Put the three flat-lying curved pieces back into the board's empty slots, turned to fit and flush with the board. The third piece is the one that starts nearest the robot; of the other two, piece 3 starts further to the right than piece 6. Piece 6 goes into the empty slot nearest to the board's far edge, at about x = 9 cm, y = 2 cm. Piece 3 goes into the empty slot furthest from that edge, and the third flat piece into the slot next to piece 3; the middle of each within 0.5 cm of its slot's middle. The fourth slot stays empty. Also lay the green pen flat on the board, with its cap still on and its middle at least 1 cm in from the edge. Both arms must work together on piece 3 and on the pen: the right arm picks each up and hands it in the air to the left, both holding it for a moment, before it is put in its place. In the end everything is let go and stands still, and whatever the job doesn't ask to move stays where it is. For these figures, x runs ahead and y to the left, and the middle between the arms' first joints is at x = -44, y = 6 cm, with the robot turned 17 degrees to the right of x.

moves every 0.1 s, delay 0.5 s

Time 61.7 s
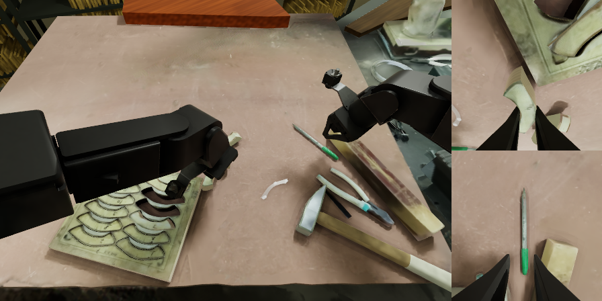C554 R559610340477593530580500560027e593540256 L493616321513598518420500560017e430539269

L488496486499468495490
L488502484499468495490
L487504484498467495490e489536503
L490502484498467494490e490511499
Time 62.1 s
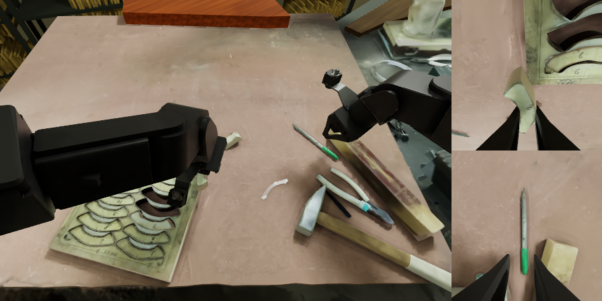C554 R559610340477593530580500560027e593540256 L486611318507597522403502522017e426537268

L486496493501466495490
L475491501503459498490
L466486503504453500490e495439486
L457485503504450504490e495440484
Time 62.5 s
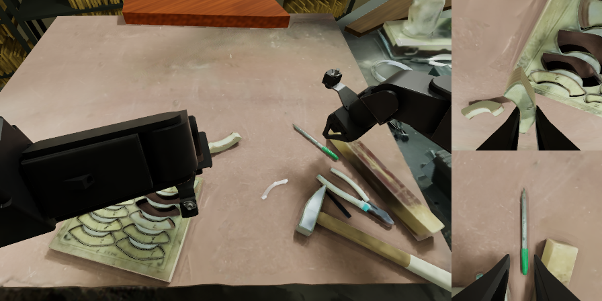C554 R559610340477593530580500560027e593540256 L478610314498597525404505473017e422543268

L455489500504455506490e490459485
L469500490501470503490
L484505484500480501490
L492505484500488501490
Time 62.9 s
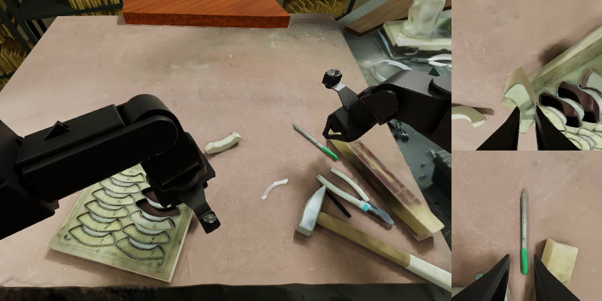C554 R559610340477593530580500560027e593540256 L479613306501598521421513440017e418544267

L495504486499493500490
L496504489499497499490
L498504491e493504498
L498503493
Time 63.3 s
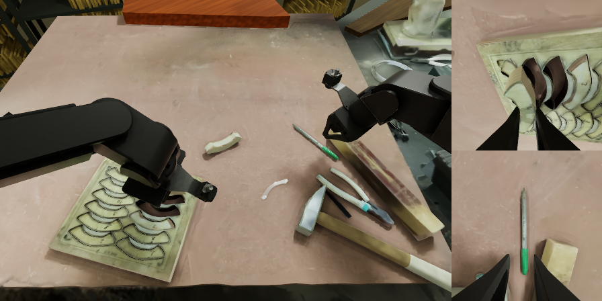C554 R559610340477593530580500560027e593540256 L466611306485597521466515407017e415531262

L499505494
L501503495
L500502497
hold
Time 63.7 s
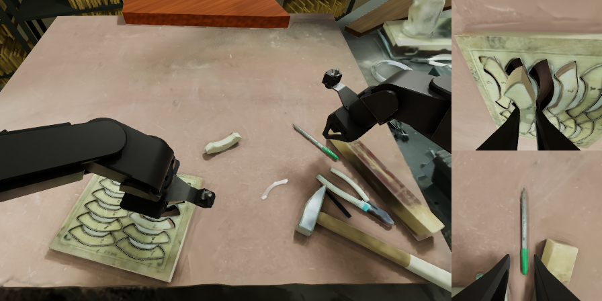C554 R559610340477593530580500560027e593540256 L464613302483596520474515405017e412531262

L500501499
hold
hold
hold
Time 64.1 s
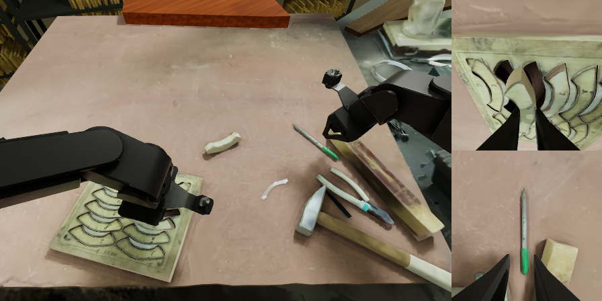C554 R559610340477593530580500560027e593540256 L463615300483597519474514404017e411532261

hold
R500501501500499499500
R499502502501499498500 L500500499
R498506505503499495495 L499500498
R497508506504498494495 L499501497
R493513504502497496500 L499501497
R489516503501497497500 L500501496
R492519503 L500502496
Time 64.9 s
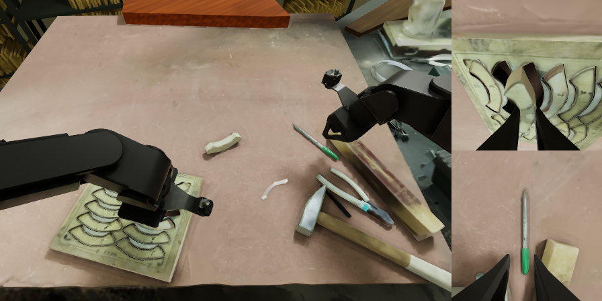C554 R559610340478593530579500561027e593541256 L463615299483597519474514404017e410532261

R495518503 L499502497
R499515503 L499502497
R499513503e498511503 L499502498
R499511502e499510502 L499503497
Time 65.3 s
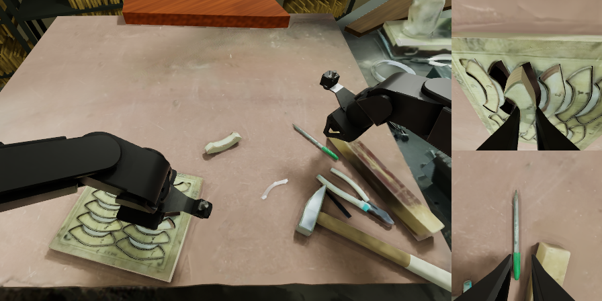C554 R559612342482592535579492561022e592541257 L463615299483597519474515404017e410532261

R497509502 L499503497
R497506502 L499503497
R498505504 L499503498
R497506502 L499505498
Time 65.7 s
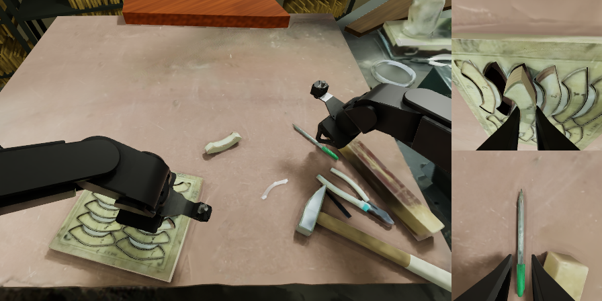C554 R558618343483592534578491562022e590544259 L462616297483597519474515404017e409533261

R497505502 L499506499
R497502502 L499505499
R498500503 L500503499
R498500502 L500502500
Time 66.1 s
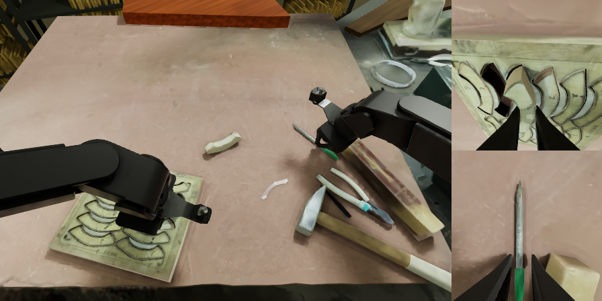C554 R558622343483593534578491562022e590547259 L462616297483597520474515405017e409533261

R498500502 L499502499
R497500502 L499502499
R497501502 L499502499
R498500501
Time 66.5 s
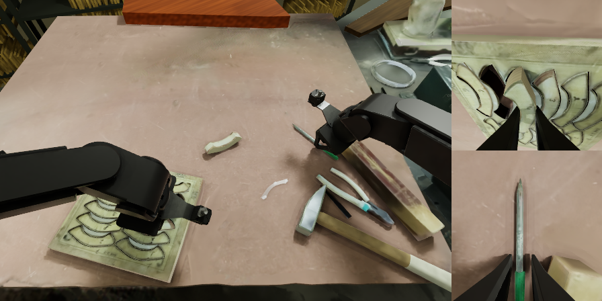C554 R558623343484593534578491562022e590548260 L462617297483596520474515405017e409534261

hold
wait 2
R501499500500500500479 L500500500500500500514
R501500500500500500479 L500500500500500500512
R501500500500500500491 L501500500500500500511
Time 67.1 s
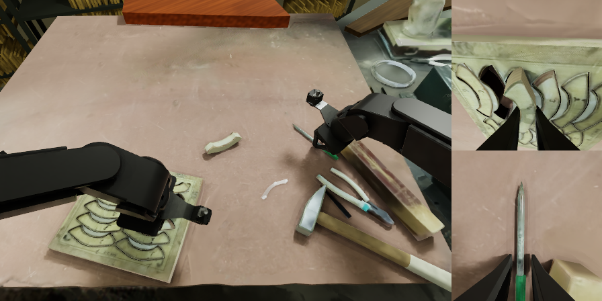C554 R557623343484593534578491562022e589548260 L462618297483596520475515404017e409534261

R501500500500500500494
R501500500500500500494
R501500500500500500494
hold
hold
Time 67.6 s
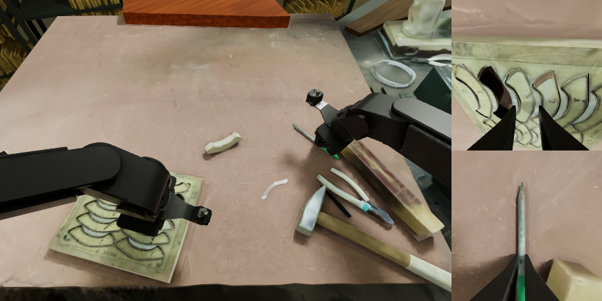C554 R557623343484593534578491562007e589548260 L462618297483597520475515404026e409534261

hold
R500498500 L500497501
R500495500 L500495501
R500487501 L500486501
R499480501 L501479501
R496472500 L502471502500503500500
R492464500502497502494 L502467503501506500500
R483464494501491503494 L506470504501512500500
R477470488500486502494 L507472505501518500500
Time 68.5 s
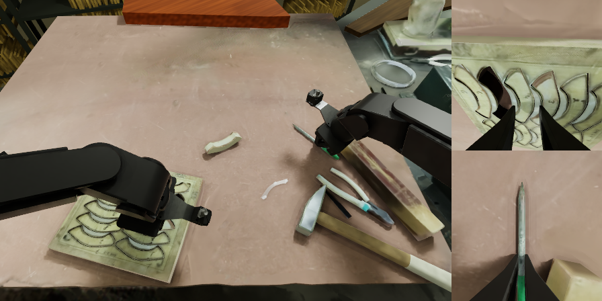C554 R557623343484593533578491563007e589547260 L462618297483597519474514405027e409534261

R467479481499480502494 L508479508502524501500
R459485477499476502494 L511483508502528502500
R451489474499471502494 L515486506502531502500
R447491471499467501494e489501506 L515489506502533501500
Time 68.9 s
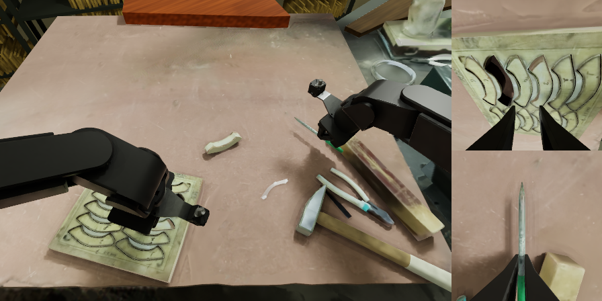C554 R556615343484593533576491565007e589544259 L462610295483597519466512407027e409529259

R441491472499467501494e482502510 L516496502499531500506
R439492472499469503494 L516497500499530500506
R446501471498469501494 L519495500500532499505
R447501469497468501494 L521489491500537501500
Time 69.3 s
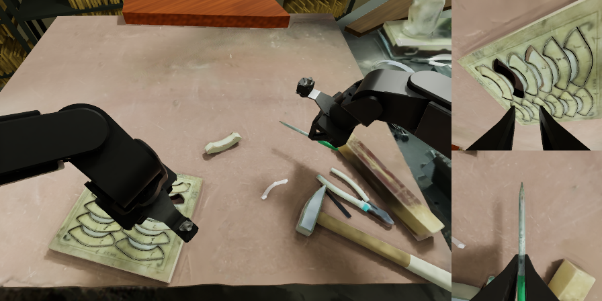C554 R546609336473593524555494583007e589540259 L463603297487596525433510426027e408528259

R449497475498470500494 L518487491503541503500e513432481
R451496477498472500494 L500488492505536509500e511439479
R459497482499478500494 L500494498504533506500
R465499485499482501494 L502498496501533505500
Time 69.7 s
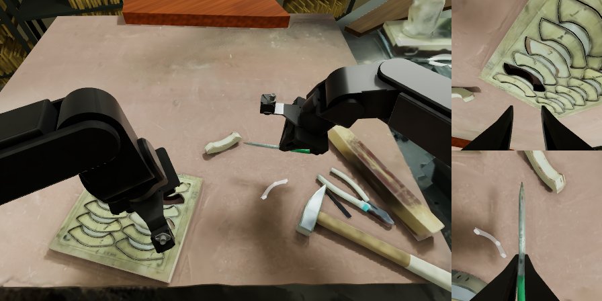C554 R526605324464593508512496599007e582540262 L466602301496596529408509461032e407536261

R478499489498487501494 L502495499503532504500
R484499494499493501494 L501490504505529502500
R492499499 L501491505504529501506e481508495
R496500499 L501491508504530500506e480515498
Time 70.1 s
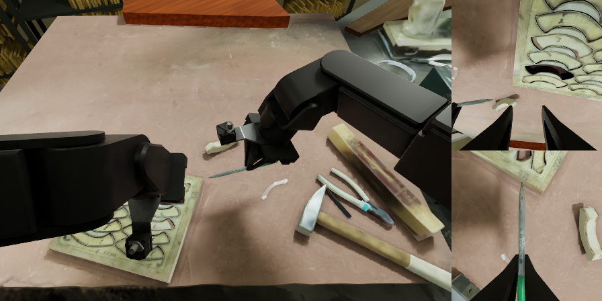C554 R508605313465593490470499595007e569541267 L475598300513594531401508514033e410519255

R497501499 L504495510502524497500
R497501498 L504501510502519499500
R497501498 L505502509502514499500
R497500498 L505504509502509500500e498517507
